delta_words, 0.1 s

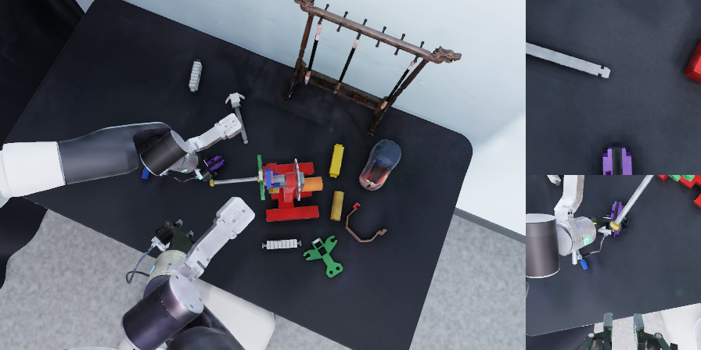R -148 721 69, -9 88 47, 64 42 -65, 21. L -148 1010 269, 22 97 14, 56 0 -83, 39. Camera 1029, 0 97 24, 100 0 0

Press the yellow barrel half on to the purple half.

R right 11 up 1 away 5 cw 2 tipleft 1 open 28 L left 2 up 5 near 1 open 2
